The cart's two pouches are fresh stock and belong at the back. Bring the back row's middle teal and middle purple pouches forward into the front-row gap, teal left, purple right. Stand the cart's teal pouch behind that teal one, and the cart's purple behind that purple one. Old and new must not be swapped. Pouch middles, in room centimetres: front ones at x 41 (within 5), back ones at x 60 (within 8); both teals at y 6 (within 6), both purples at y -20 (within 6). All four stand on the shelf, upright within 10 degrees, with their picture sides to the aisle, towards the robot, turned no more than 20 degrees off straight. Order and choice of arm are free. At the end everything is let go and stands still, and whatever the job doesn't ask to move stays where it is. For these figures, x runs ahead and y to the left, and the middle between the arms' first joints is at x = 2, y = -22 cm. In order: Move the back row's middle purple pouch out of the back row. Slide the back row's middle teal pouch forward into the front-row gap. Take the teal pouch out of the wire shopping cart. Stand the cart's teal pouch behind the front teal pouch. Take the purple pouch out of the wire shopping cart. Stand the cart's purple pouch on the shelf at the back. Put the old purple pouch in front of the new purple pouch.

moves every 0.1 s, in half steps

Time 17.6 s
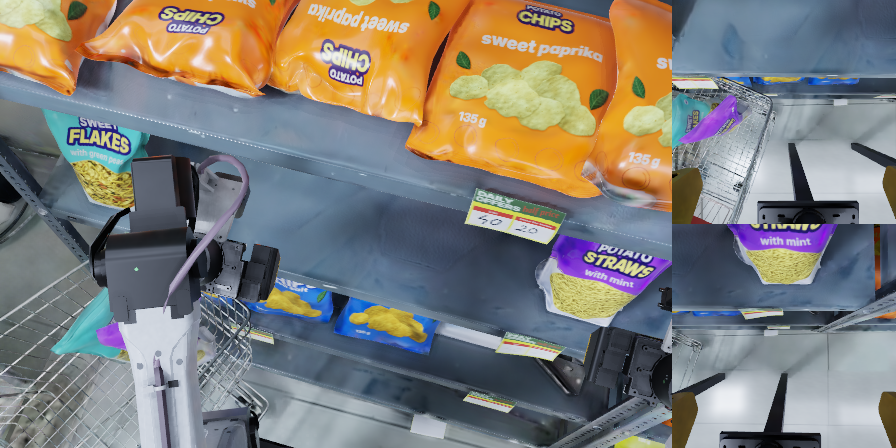C564 R592688303511587547596502474094 L469688338513590541596499472094

R492502503504498499500 L500502502504502499500
R487506506508496499500 L503504504508502497500
R468512515520490497500 L508508509521506493500
R451512520534486495500 L512508512535510488500
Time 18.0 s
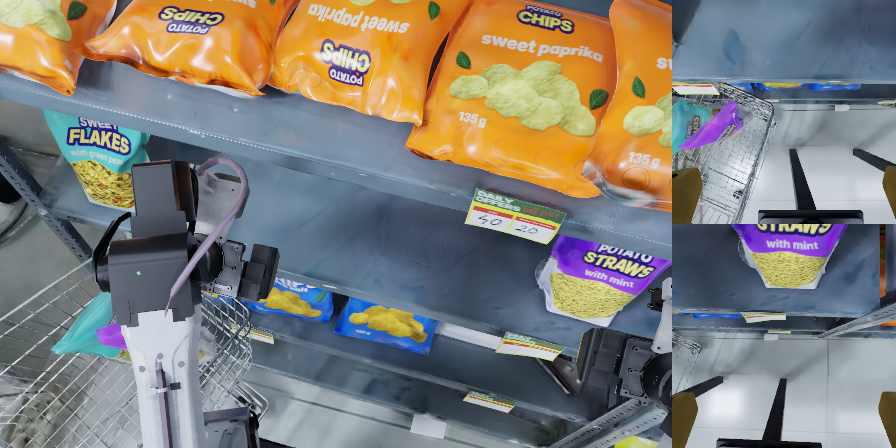C564 R590690305511585552597501478094 L469691340514588546596500472094

R427516524546480495491 L518512513546516484492
R413520526550476498491 L527516514551522479492
R406528532551476504491 L533520519553526477491
R408528533552478506495 L540518524553530475495
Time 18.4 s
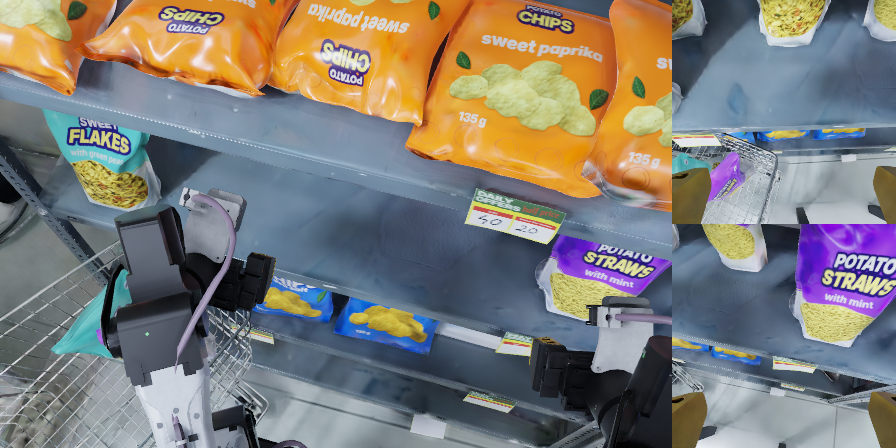C564 R575694311503563578600499497083 L469695344522569569594502467083

R415536540548480508494 L548516531552534471493
R426536542546484509500 L551514536552534469495
R433536549544484511494 L555512540549536466492
R436538553542484511495 L557514541545536462494
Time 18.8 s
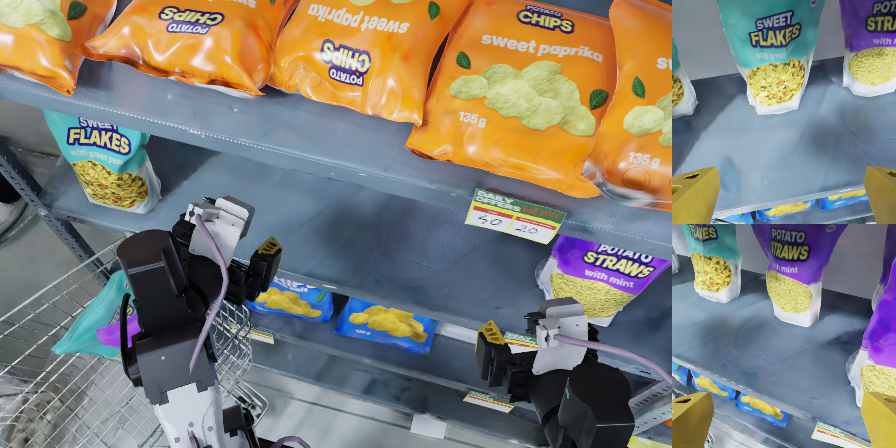C564 R560699321486536592599501514075 L474697354539539583589507455074

R434538557542480511493 L557518541538534459492
R432540558542478511495 L557522541534536458495
R438542553534478509495 L555528538523534458494
R439552548523476506500 L548538533512532460500
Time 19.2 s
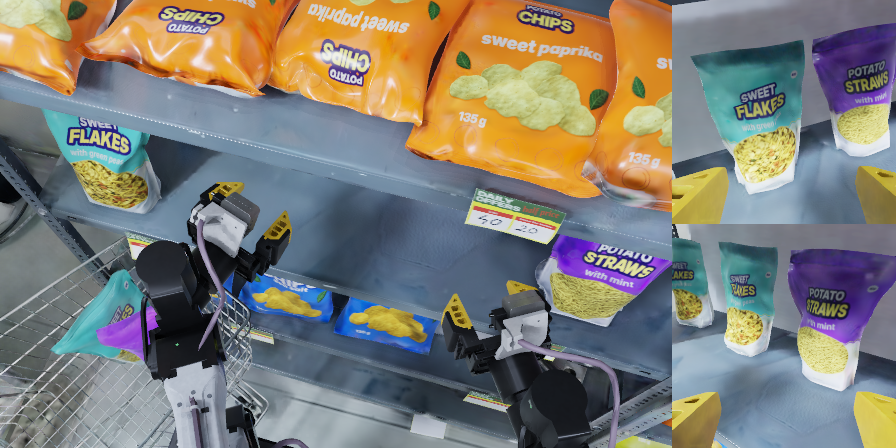C564 R549703332475505597597501525068 L481698365556506583582513444065

R453544534515480504500 L538534520499524468500
R460534519508482501500 L526526512492518475500
R474518504504488499500 L518510501495512485500
R482504499502492500500 L512504498496508490500
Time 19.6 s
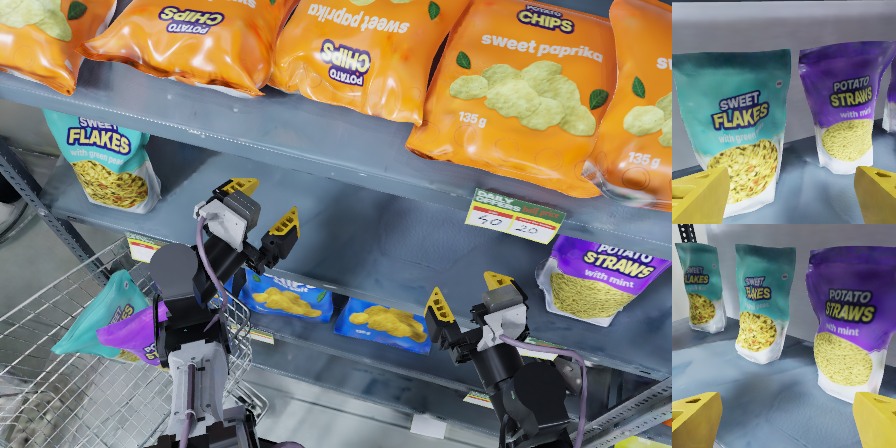C564 R545708336469501595595501531068 L484702368561499579579504439064

R487496496502494500500 L509504494495506493500
R491494497504494499500 L509500494497506496500
R491492497504496499500 L509498494500506498500
R491494497 L509498494
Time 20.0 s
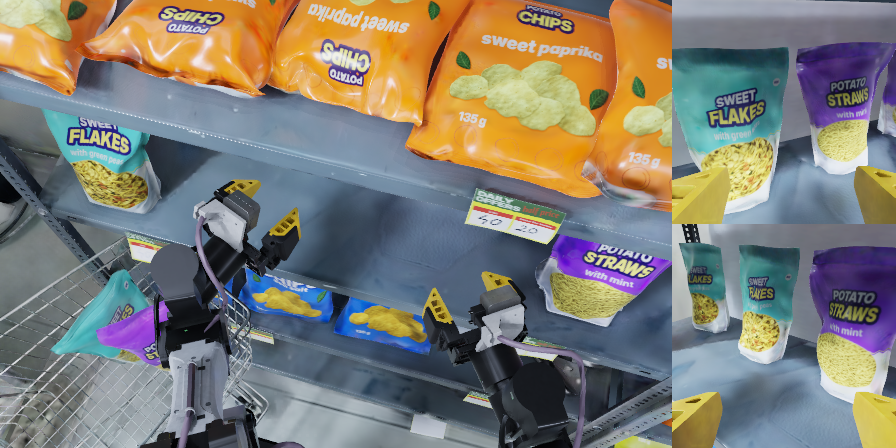C564 R544708336468500595595500532068 L484702368562499578578502438064

R494496499 L508498497
R498496498 L504500497
hold
hold
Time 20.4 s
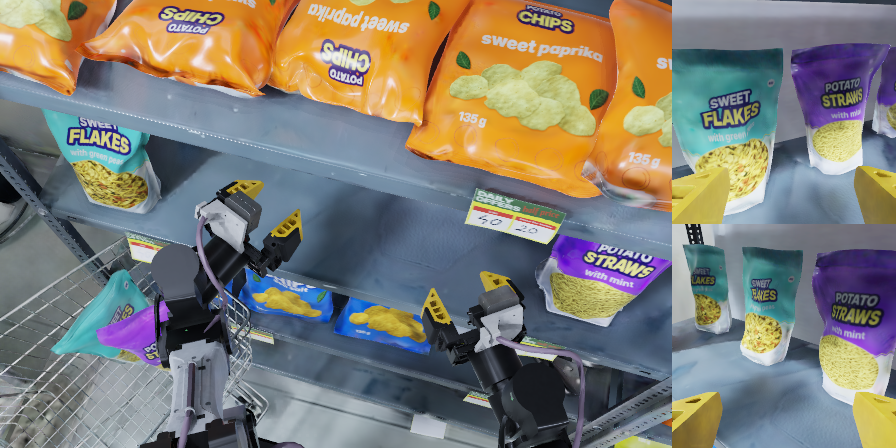C564 R544708336467500594594500533068 L485702367564498577577501436064

hold
hold
L500508510498496500500
L501516518498494500500
L505538542496488503495
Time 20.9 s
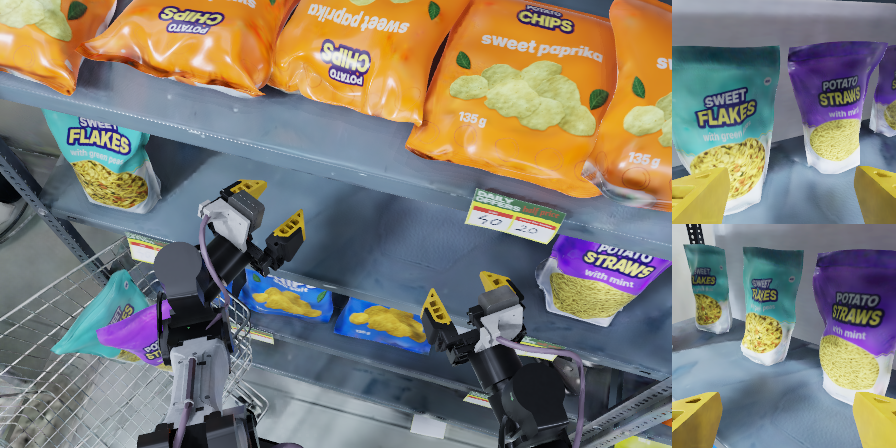C564 R544708336467500594594500533068 L486703368565499576576501435063

L504556562495480505495
L502582585489470506495
L498590600489464510500
L496592610492458511495
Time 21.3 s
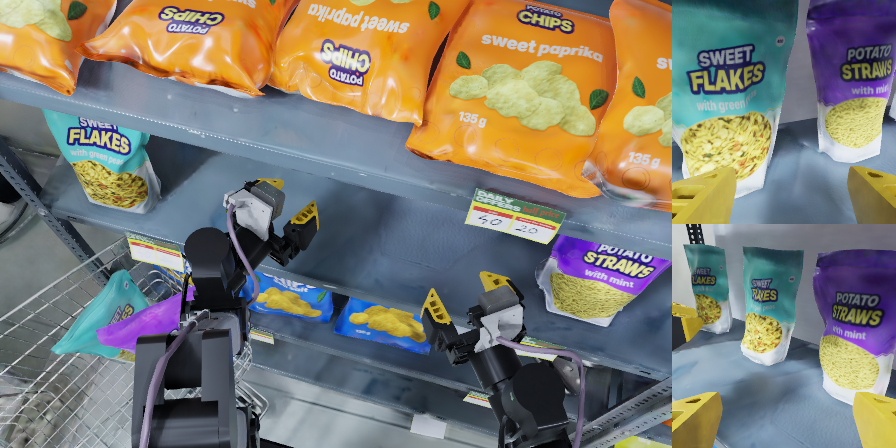C564 R544708336467500594594500533068 L491719379559507580581496441056

L493580619496456513500
L492570623498456512495
L489568621496458513500
L491556619498462512500
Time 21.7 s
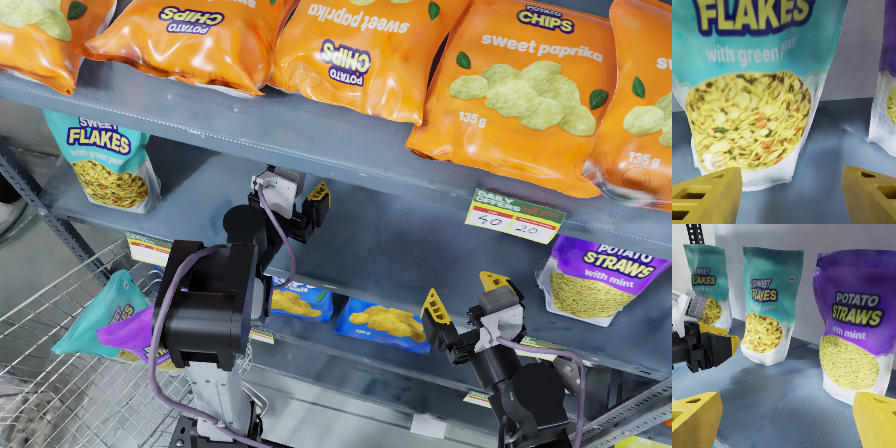C564 R544708336467500594594500533068 L493735396546516588589497454051

L495542618500468512500
L499518604504476510500
L500506587505482507500
L501494571505486505500
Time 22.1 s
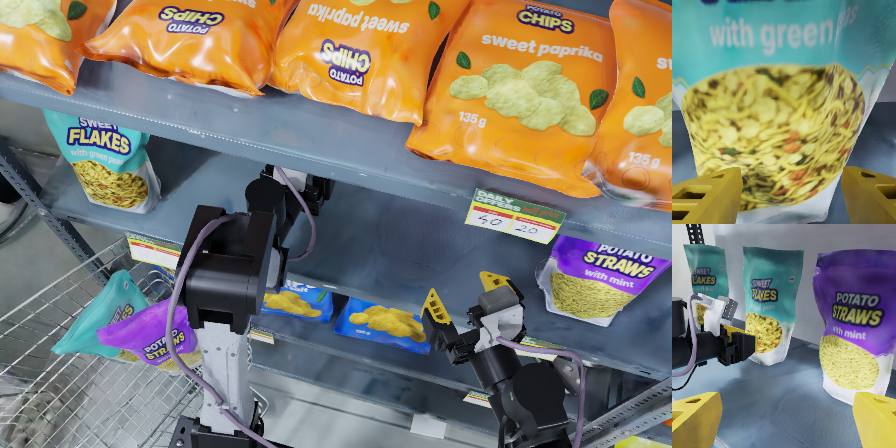C564 R544708336467500594594500533068 L494740409538518591592499462051

L504494564505490505500
L506492562505492505500
L508492562505494505500
L512492561503496504500
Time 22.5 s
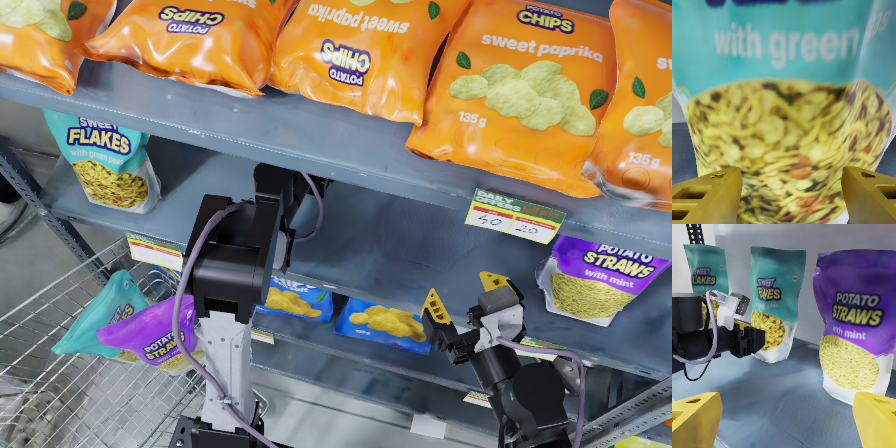C564 R544708336467500594594500533068 L496740417535518592593499464051

L514494561503496504500
L511494555505496503500
L508494547505494503500
L502490524505498503500
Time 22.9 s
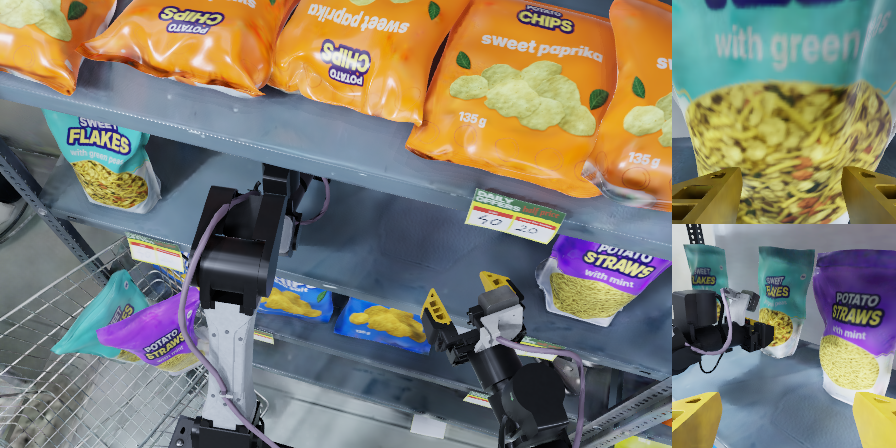C564 R544708336467500594594500533068 L498740425536517592593500464051

L497484505505502503500
L494470475508514501500
L494456450510526500500
L509432446516542497500
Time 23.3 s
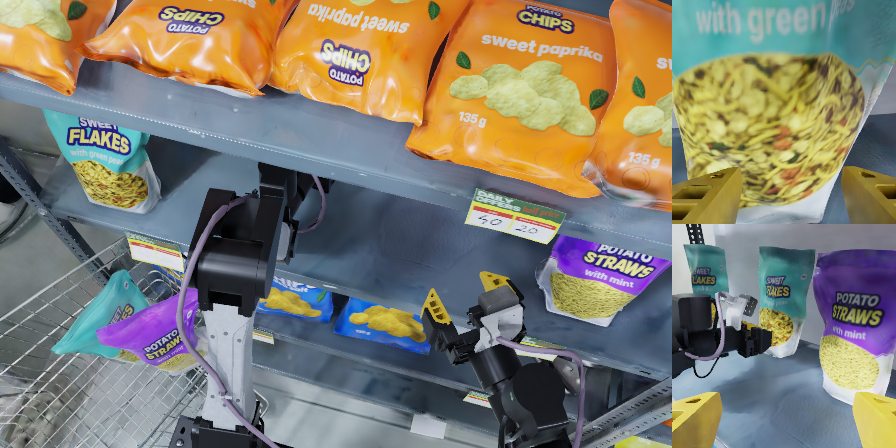C564 R544708336467500594594500533068 L499741419543518589590498457051

L518402459523552494500
L535392468527560492500
L547396468527566492500
L552392471529568489500
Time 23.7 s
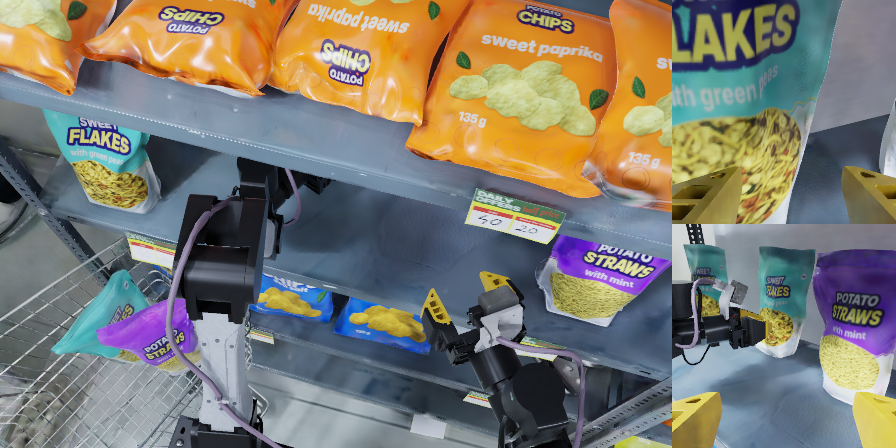C564 R544708336467500594594500533068 L505730415567507574574498433051

L551382476530570487500
L549390476524570488505
L547406478518570489505
L549424490513570490508
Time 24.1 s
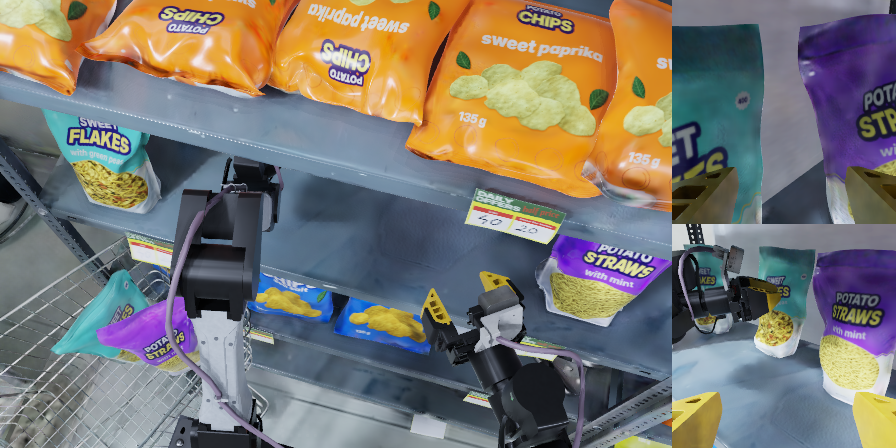C564 R544708336467500594594500533068 L513713412586491550551507414055

L549438500505570491505
L550448518497564492510
L552454530489558496508
L541472530482542499506
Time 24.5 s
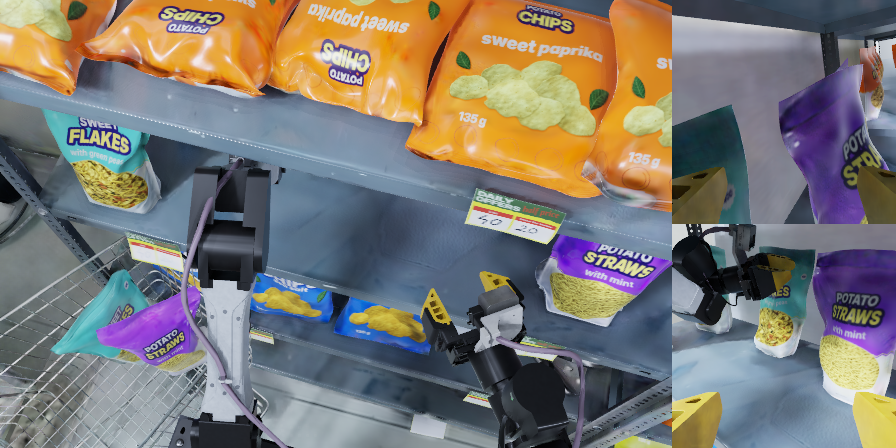C564 R544708336467500594594500533068 L521701417597483515518516403068

L534484521478532500500
L516492512482518501500
L506496509484508501500
L501498506490504500500
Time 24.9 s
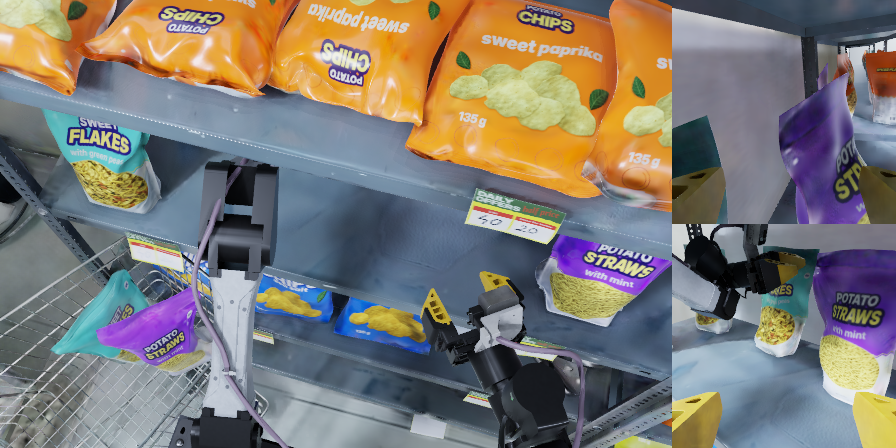C564 R544708336467500594594500533068 L525700418599484506507510401069

L501496508
L502496510
L500496510
L501498508
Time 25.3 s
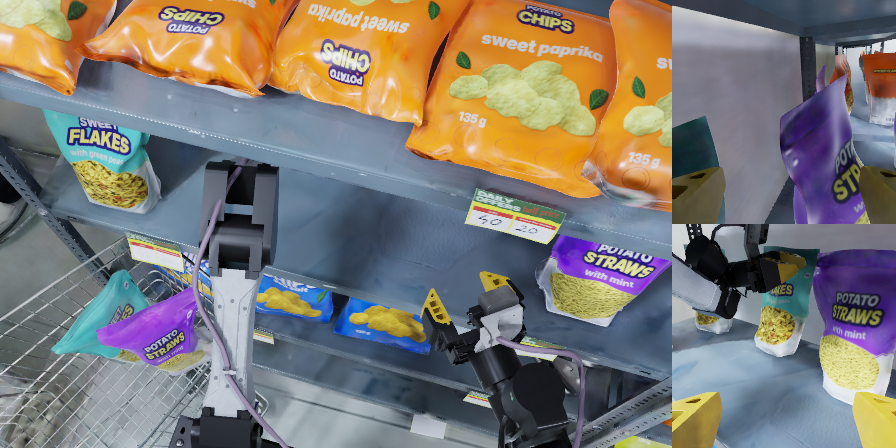C564 R544708336467500594594500533068 L525700418599485504506509401069

L501498506
L499498504
L501498504
L501498504
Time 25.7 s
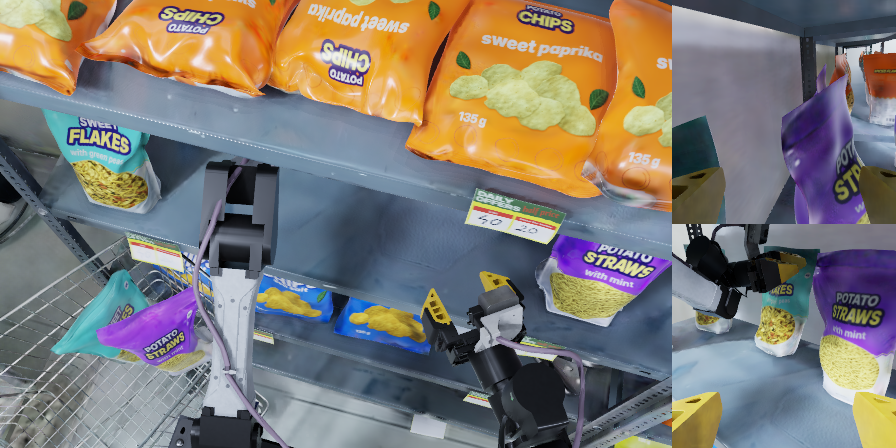C564 R544708336467500594594500533068 L525700418599485504506509401069

hold
hold
hold
hold
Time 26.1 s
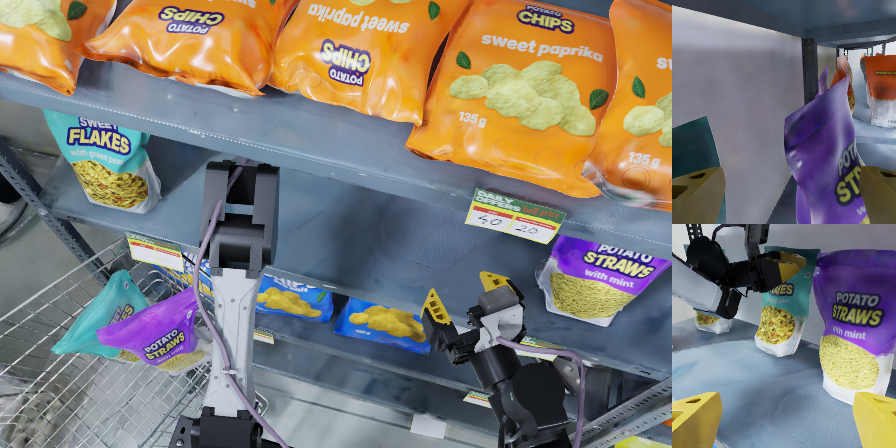C564 R544708336467500594594500533068 L525699419599484505506508401069

hold
L510500496
L521500494
L542500487
L559498478
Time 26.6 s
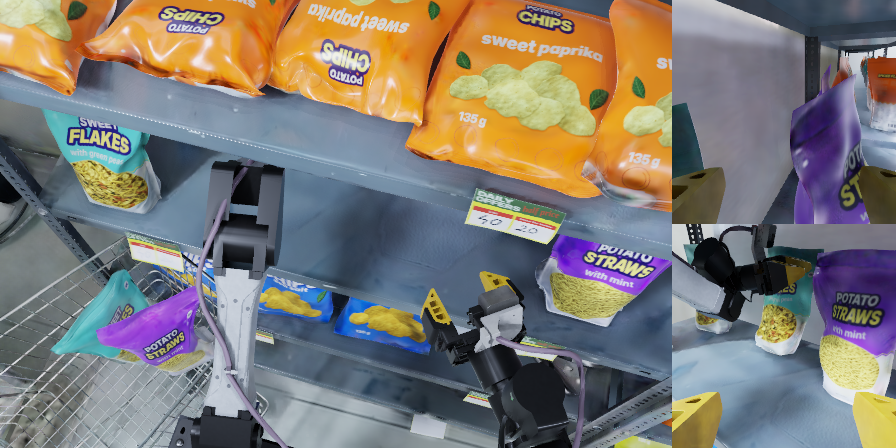C564 R544708336467500594594500533068 L528701420599484506507503400069

L567486473510502500500
L564464469518500499500
L556450471522498498500
L550446472524496498500
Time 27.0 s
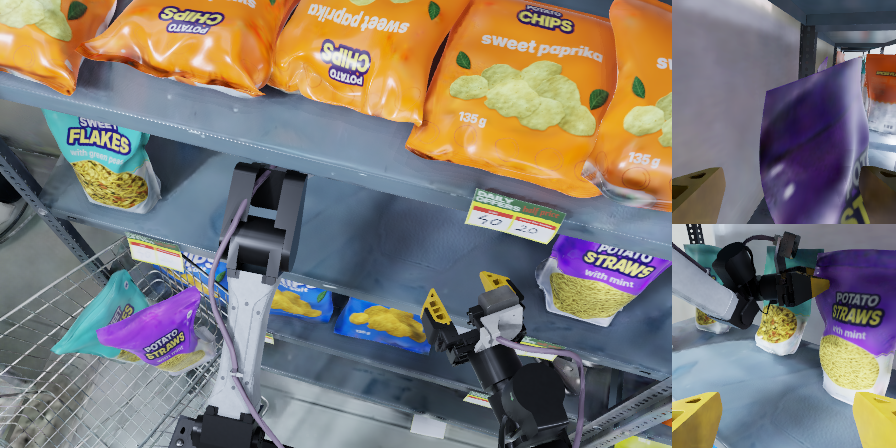C564 R544708336467500594594500533068 L541706417599486504504498400069

L539448475522496496492
L531450479520496497492
L516454483516498497460
L505456483516498497460
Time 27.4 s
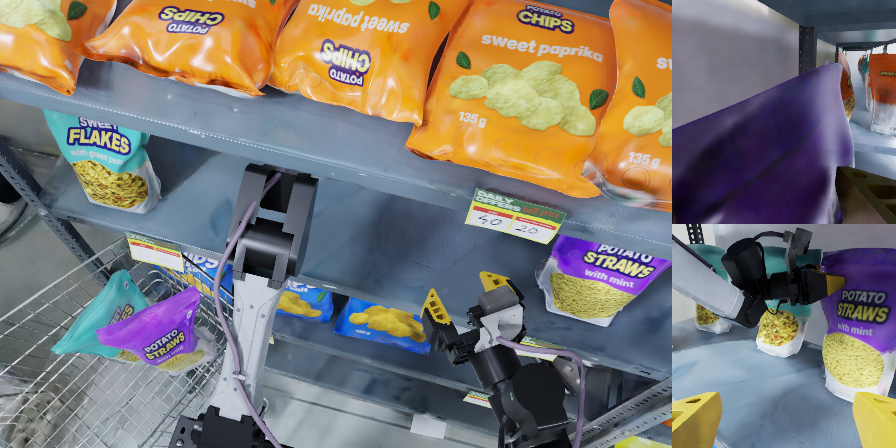C564 R544708336467500594594500533068 L547705416599485505505501400037

L499460484514498498460
L496462487514498498472
L492462487514498498475
L492462487512498498477
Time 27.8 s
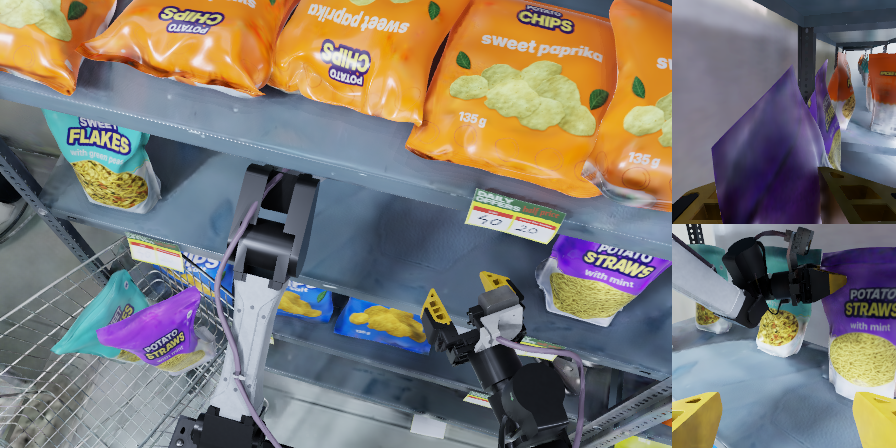C564 R544708336467500594594500533068 L547705415599485505505502400025

L494464489512500498477
L494464491510500498477
L497466492510500498490
L497468492508500499490
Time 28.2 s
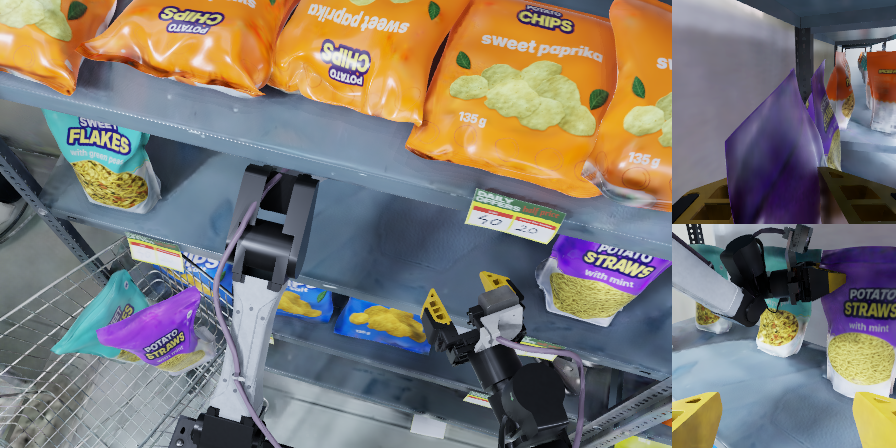C564 R544708336467500594594500533068 L547703414599485504505506400024

L497466496505500495490
L498468498503500491490
L500470500498502490490
L501470506494502489490
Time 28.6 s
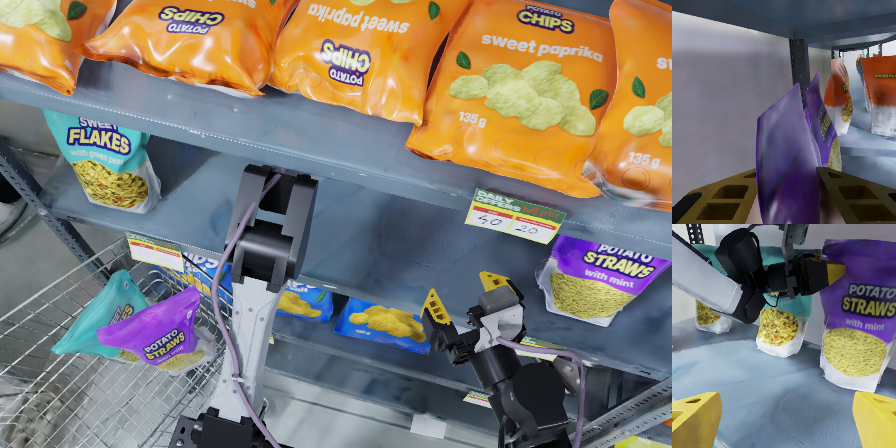C564 R544708336467500594594500533068 L547699412598482502504510401023

L502476510492500491490
L500486514493498493490
L501498516493498495490
L501498516495496495490
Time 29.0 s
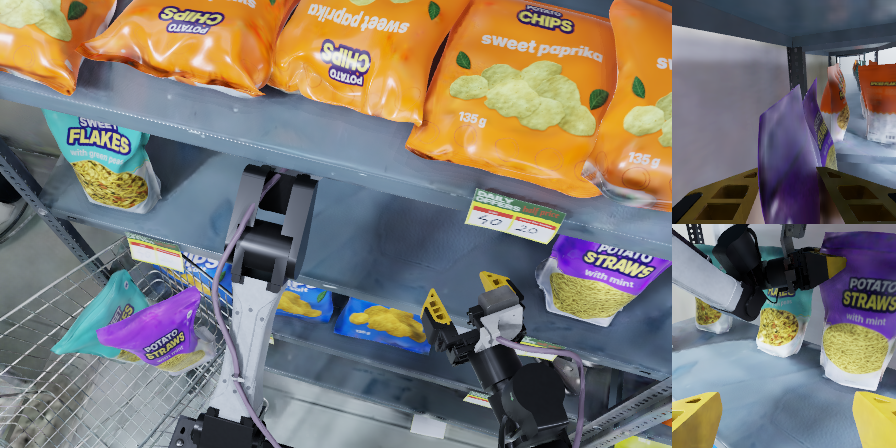C564 R544708336467500594594500533068 L546696412598481501503509400022

L501498516497496494490
L501498518497496494490
L501502518497496496490
L503510516495496497490
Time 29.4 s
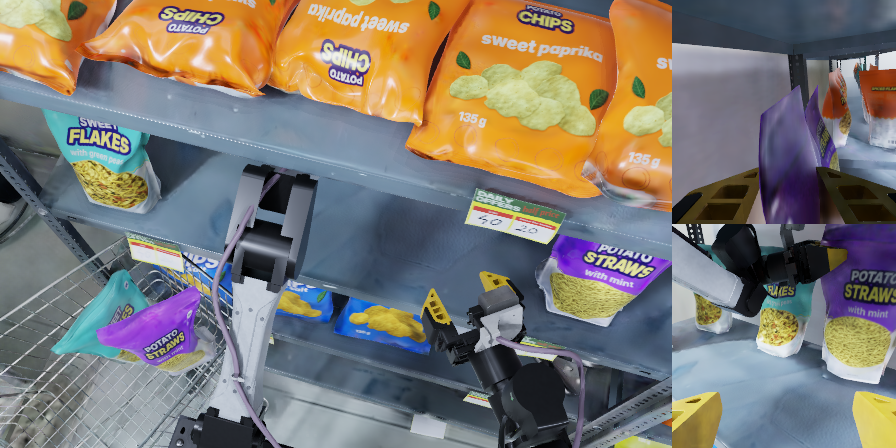C564 R544708336467500594594500533068 L546693412598479501504511401022

L502522514494498499490
L502524510494498501490
L501514504
hold
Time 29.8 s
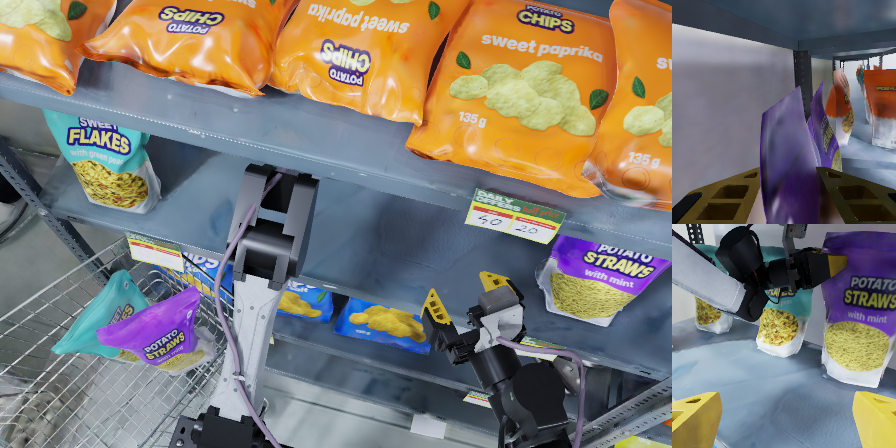C564 R544708336467500594594500533067 L547696414598479503505508400022

hold
hold
hold
hold
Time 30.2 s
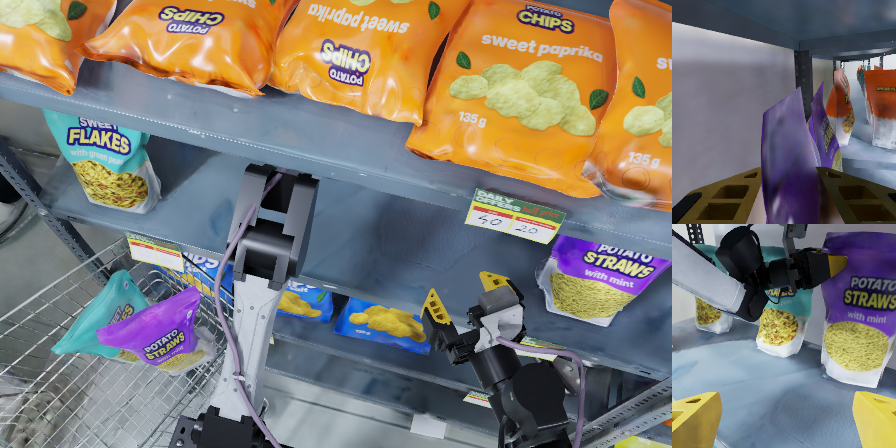C564 R544708336467500594594500533067 L547696414598479503505507400022

hold
hold
hold
hold
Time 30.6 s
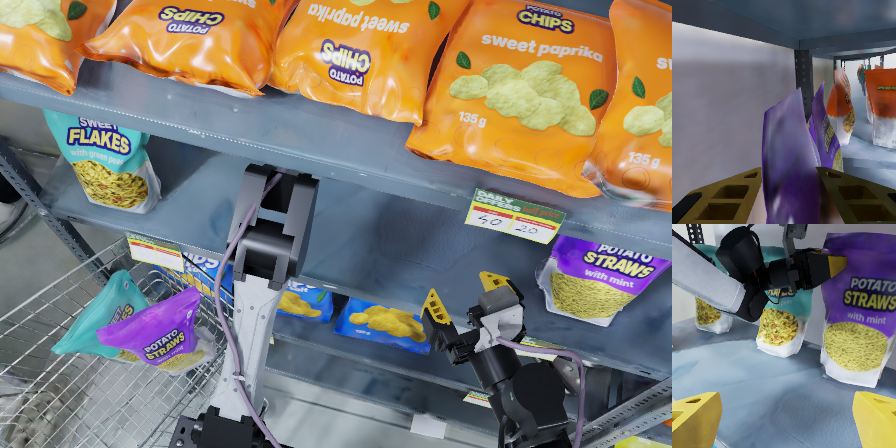C564 R544708336467500594594500533067 L547697414598479504505508400022

hold
L500496498
L500494498
L500494498
L500494498
L489490492498502498490
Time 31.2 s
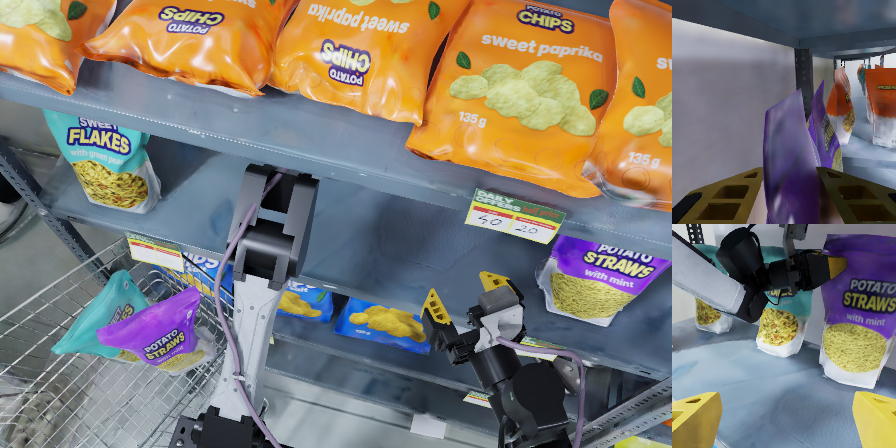C564 R544708336467500594594500533067 L547697414598479504505507400022

L480488487496504499490
L456484469493500497490
L436478454491496497490
L414474443491482497490
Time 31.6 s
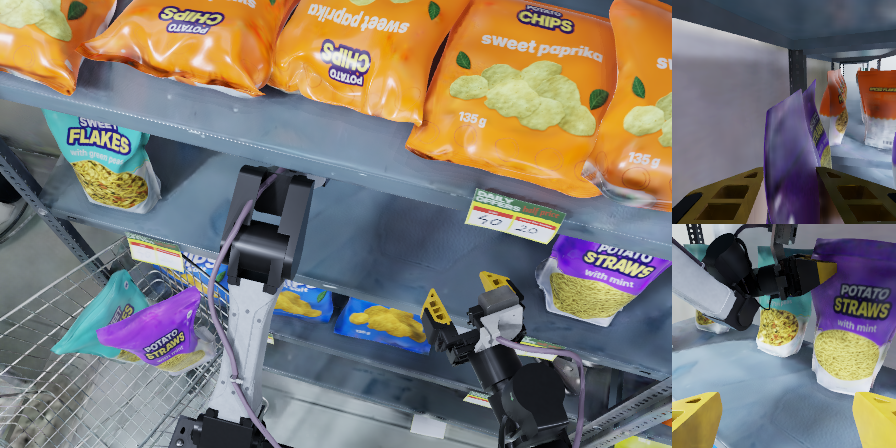C564 R544708336467500594594500533067 L541699408597478506507504400022

L405470439495470497490
L406472434501458496490
L409476438510452496490
L409482442513446496490
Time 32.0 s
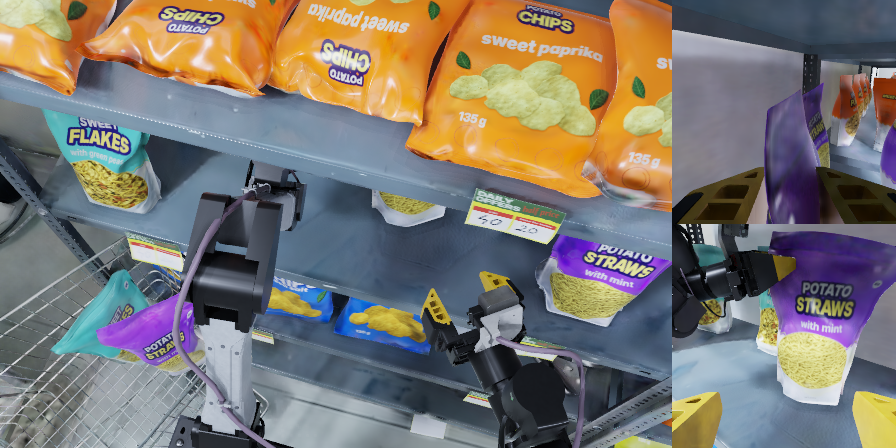C564 R544708336467500594594500533067 L526696395594479525526499403022

L406490446512444498490
R498502512502500502500 L405494451510444498490
R494502523 L403494453510446498490
R489506555507500503500 L400494460510446498490
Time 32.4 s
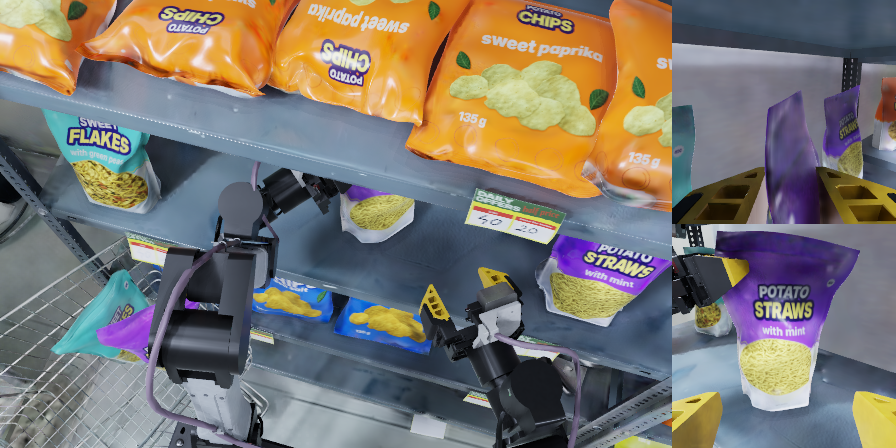C564 R543708339467497594594500533067 L511695384583477551553501415022

R483502580511502504500 L397498462508446499490
R477502609513502506500 L394498469508446501490
R474496628517504507500 L391500475508448501490
R474484638522504509500 L389500480508450501490
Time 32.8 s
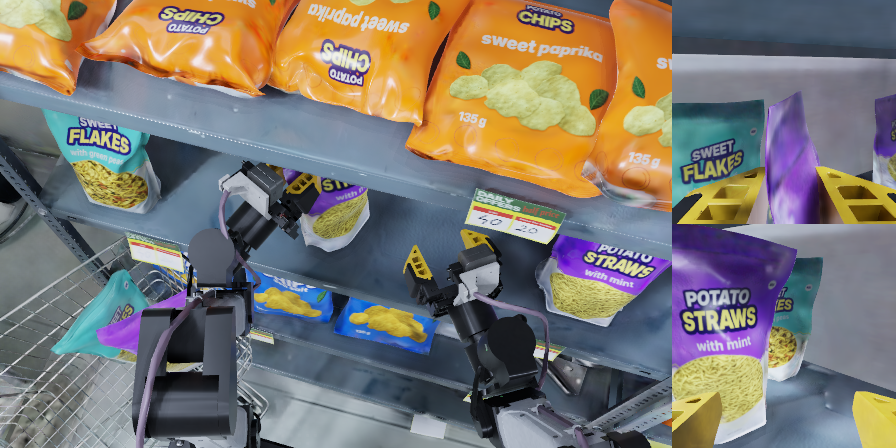C564 R539711353467492594594499533067 L495695378566475571573502432022

R474490640520504509500 L388500482506452499490
R482486639522500513500 L390500483506452499490
R488482640525498514500 L392500485506454501490
R499480640525492516500 L395504491504454501490
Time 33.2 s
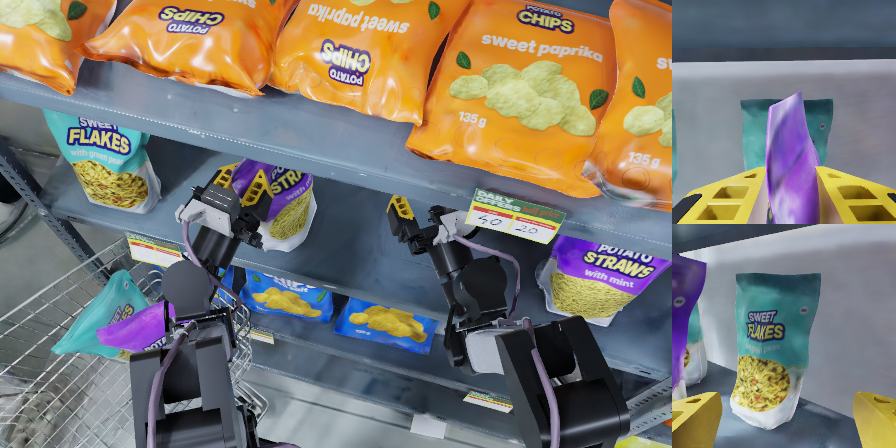C564 R535711380469479593595500532067 L474695375539472588591503460022

R502478639525486518500 L398504496502456502490
R504476635528480520500 L404504506500456502490
R503476633528476522500 L409506513499456504490
R503474629523472518500 L414506520499456506490
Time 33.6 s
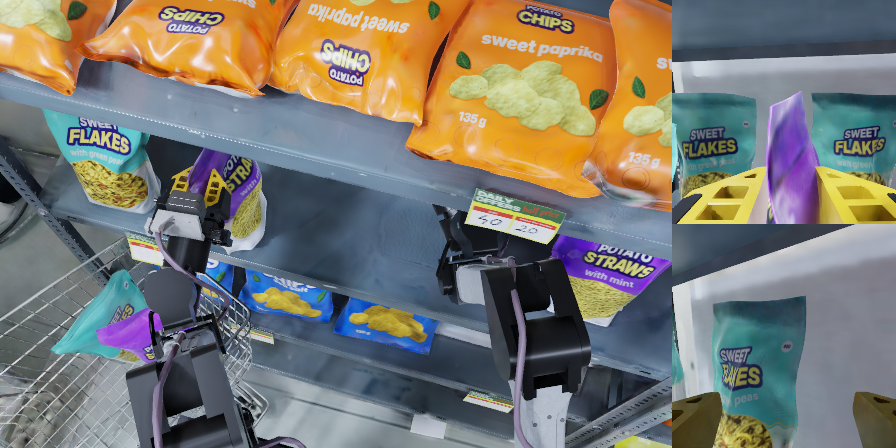C564 R536709405465462586592504539067 L457697375515474595599503485022

R504470625519470517500 L417504526499458506490
R507456602508464509500 L437504524499468506490
R509446582496460503500 L454506526499478506490
R508444549494464499500 L475508522501490506490
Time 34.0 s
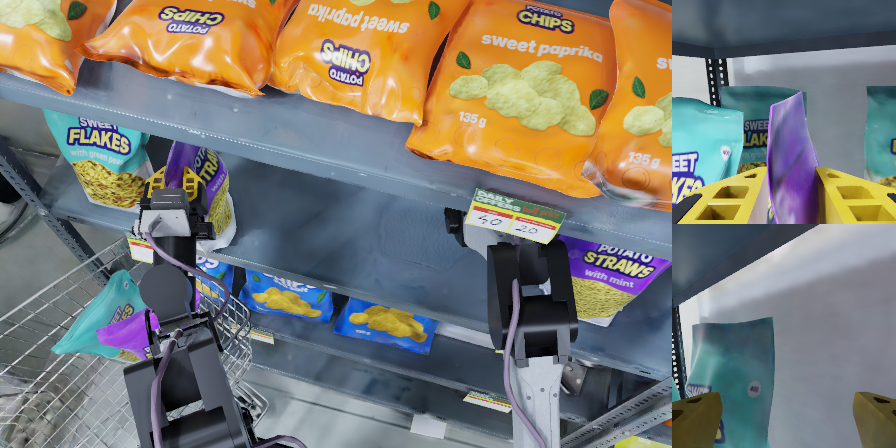C564 R537703423455459579585507552067 L448698377497475597600504504022

R504450526498470498500 L487514518
R497478509498480498500 L495512517
R493500505498486498500 L498510514497506505490
R497510505498492500500 L502510514496506503490
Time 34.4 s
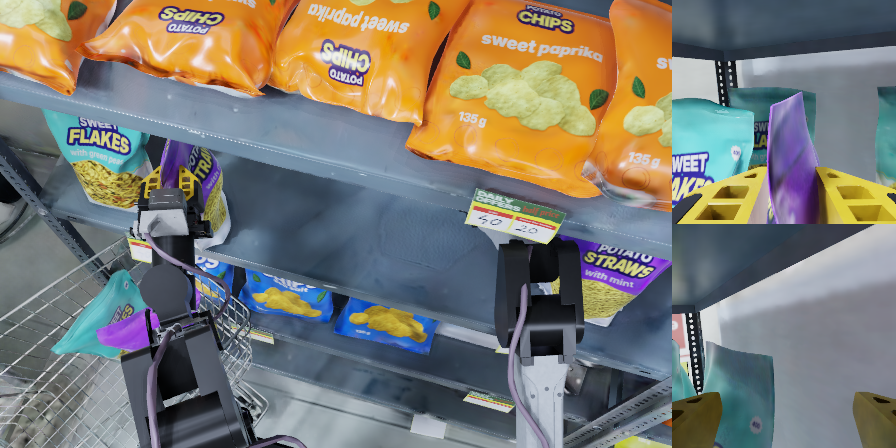C564 R537698425447460575580507560067 L446698377494474596600504507022

R503506506 L502510514497506505490
R505506505 L502510514497506505490
R505504505 L502510514497508505490
R507504505 L502510514496508503490
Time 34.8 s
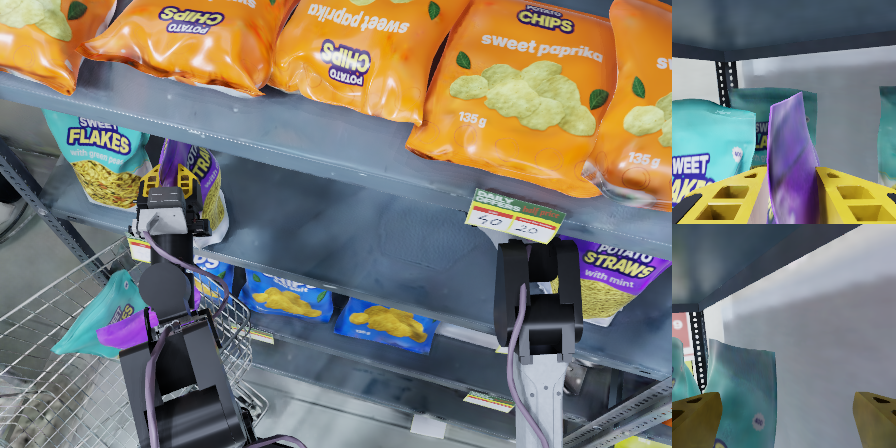C564 R536699425446460574578507562067 L446698378495473596600505507022

R507500503 L506508509496506503490
R504498501 L509508505496506501490
R502496500 L507508503
L505508503
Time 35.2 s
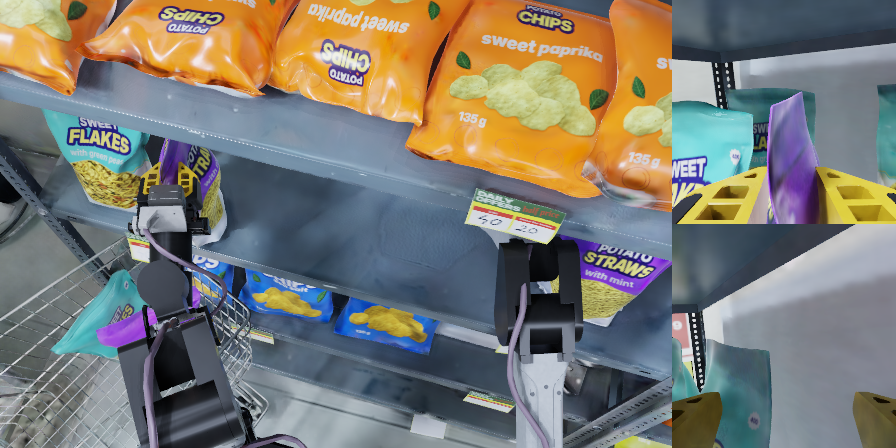C564 R537699426446460574578508561067 L446698379496473596600507506022

L502508502
L502508502
L502506500
L502506500
L502506500
L502506500
L500506500
L500506500
L500506500
L500506500
L500504500
L500504500
L500504500
L500504500
hold
L502504500
R493496507 L502504500500500500526
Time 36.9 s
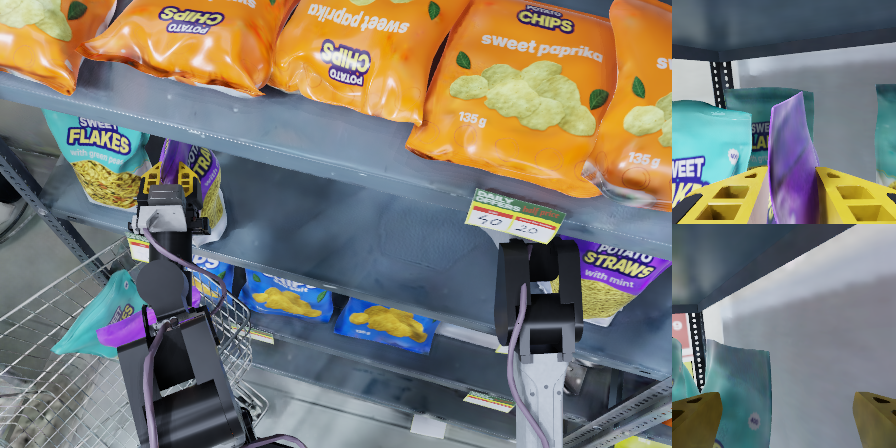C564 R537699426446460574578508561067 L446698379497474596600506505022

R488494514 L502504500500500500526
R472492527500502498500 L502504488496500501521
R460496539497504496500 L502496473496498503500
R440502544497504496500 L503490441494496503500
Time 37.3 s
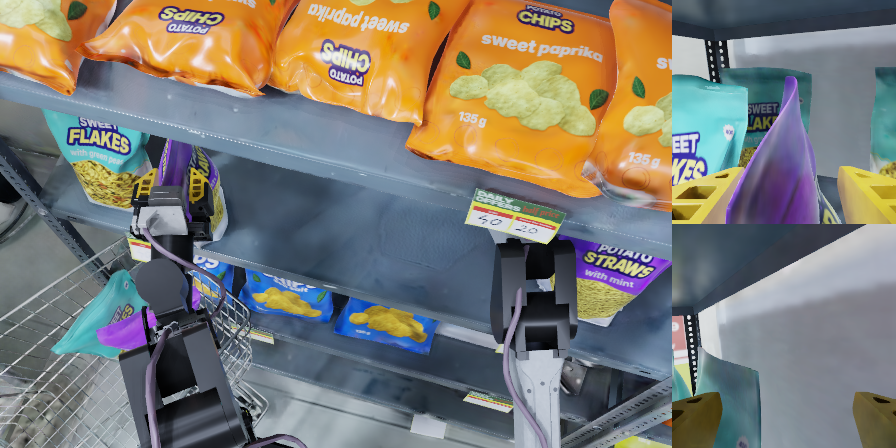C564 R535696430446460574579507561067 L446703377497482598600503504047

R424502543 L502480415493494505500
R425506539500504498495 L500480399487492506505
R435508535500506500495 L498476399485490507505
R454506528500506500500 L478480412474480502500
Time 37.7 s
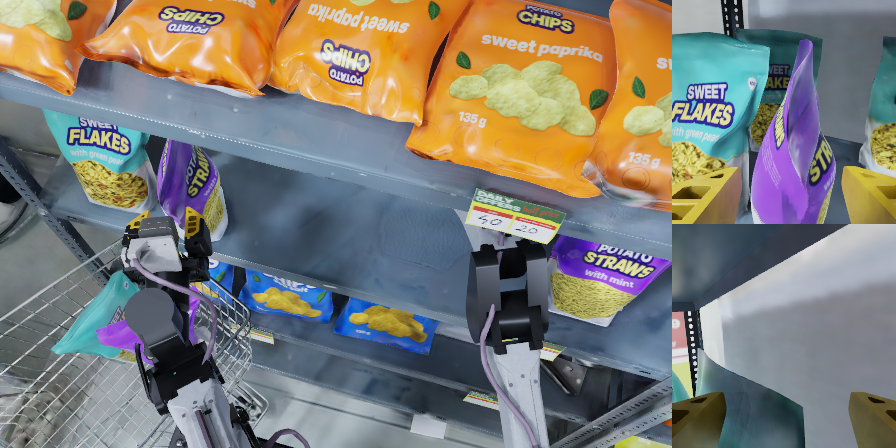C564 R524696436445461574578506562063 L445706364492498600600498508052

R469506523500506500500 L460484428463470496500
R484504515500506500460 L442468443459462497500
R491504508500504500460 L431456448459456499500
R493506505498504500460 L419470461459448497495
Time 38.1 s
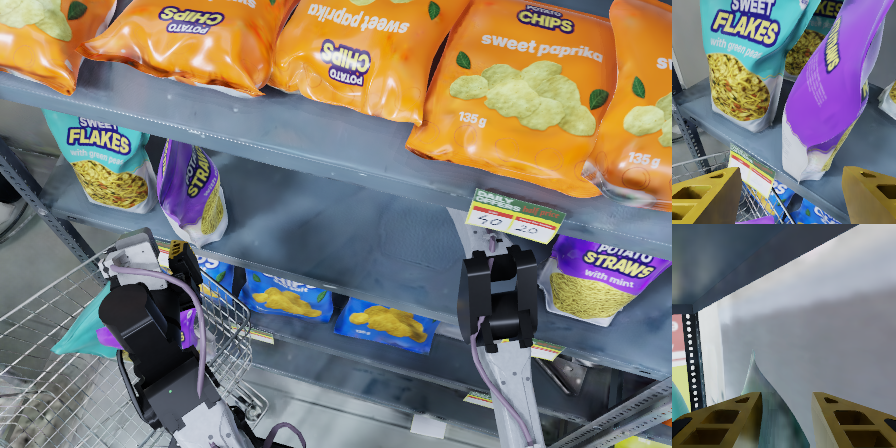C564 R520695438445459573578506562019 L439712350478538590595487529051

R493514507496504499476 L412488472458444491495
R495520509495506497488 L408510485461436484500
R512524514497510494500 L408520495466428477500
R506524509495504495500 L410528507471420474500
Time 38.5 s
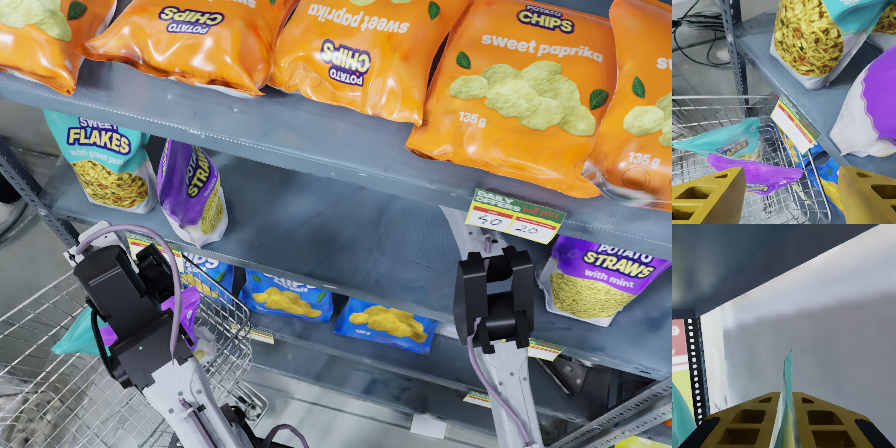C564 R518694438446458574579507561004 L428720348464566566580485558047

R503522508497502494500 L411530514477416471500
R503520506497502494497 L411532516479412471500
R503518506 L414530518481412471500
R503510504499504496497 L417528526483412472500
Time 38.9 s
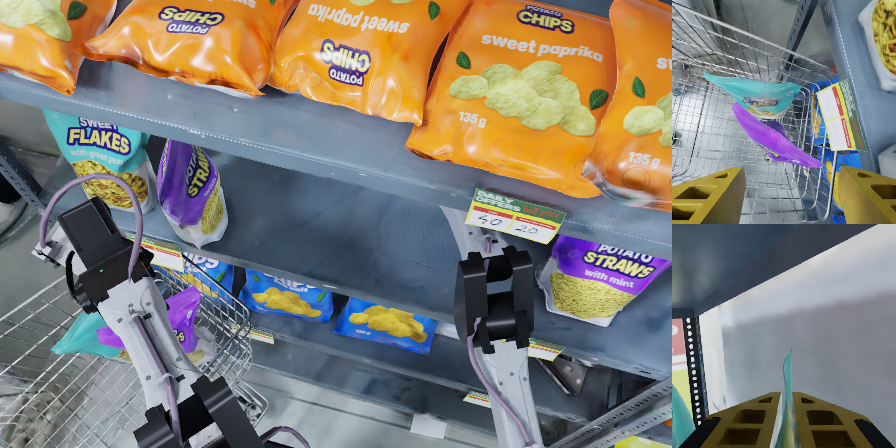C564 R518694438447459574579507561004 L418731349463587533545486588047

R503500504500508498497 L417532528483414472500
R503492504500510498497 L418534530483414472500
R502484502502512500497 L416538530483414472500
R500484500502510498497 L418546530488414476500
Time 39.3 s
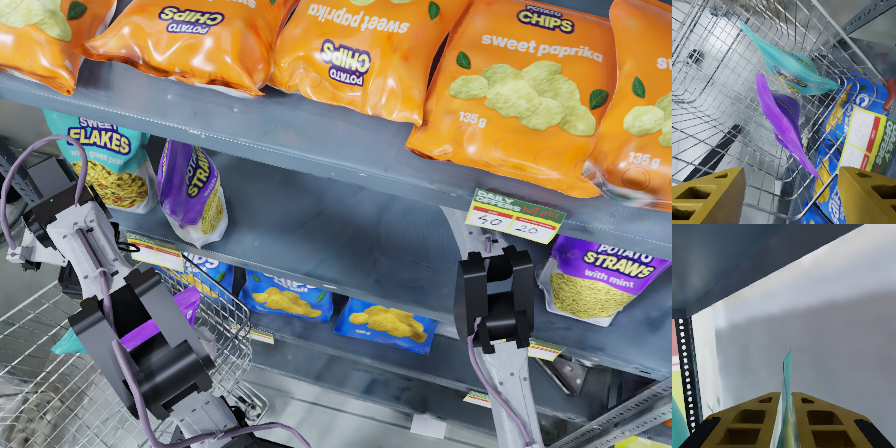C564 R520694439449459576581508558004 L410741352477597502503498600047

R498484498502508498497 L420556531490416477500
R493482495504506497497 L430570530496420478500
R493482495504504497497 L436580531503422481500
R491484495504504497497 L448594527507422483500
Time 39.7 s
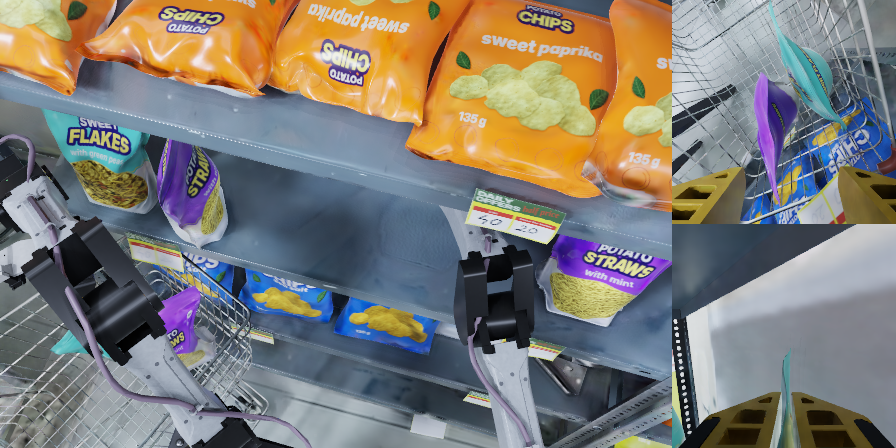C564 R520694439451459577582508557004 L401753355493599490467507594047

R491484495503504495497 L453602524512422484500
R493484495 L459598523512428488500
R495484495 L461590523513436490500
R499486496 L467562522511452494500
